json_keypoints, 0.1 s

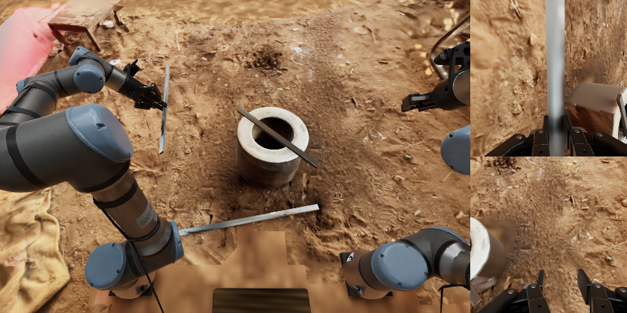R 382 -457 430, 48 -1 -88, 0 -100 2, 44. L 589 339 227, 4 -65 -76, 13 -75 65, 21. Camera -91 35 941, 52 1 -85, 0 -100 -1
{"right": {"points": [324.3, -455.6, 535.3, 382.2, -424.9, 429.7, 382.4, -489.2, 430.8]}, "left": {"points": [584.2, 417.8, 317.2, 591.5, 324.0, 240.0, 586.0, 354.5, 213.3]}}

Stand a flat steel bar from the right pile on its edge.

{"right": {"points": [324.3, -455.6, 535.3, 382.2, -424.8, 429.7, 382.4, -489.3, 430.8]}, "left": {"points": [568.6, 422.6, 333.2, 568.5, 330.9, 255.0, 568.4, 345.5, 240.6]}}
